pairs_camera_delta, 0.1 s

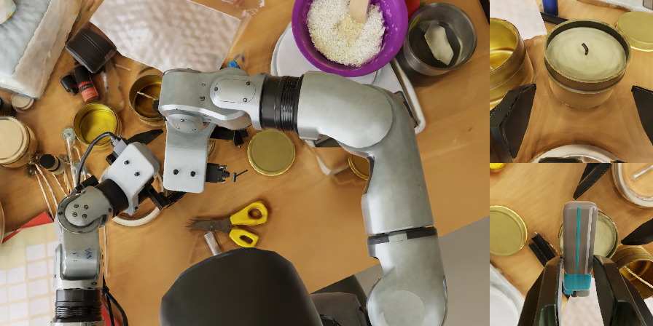R -62 -36 876, 0 22 98, -99 -14 3, 21. L -100 -10 946, 68 -49 55, 64 75 -14, 76. Camera 963, 0 -15 -99

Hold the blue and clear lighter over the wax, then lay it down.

R: position x=+0 y=-15 z=+2 rotation rx=-0.2 ry=+0.3 rz=+4.9 grip=-11 | L: position x=+12 y=-8 z=+5 rotation rx=+0.1 ry=+0.0 rz=+0.5 grip=-1
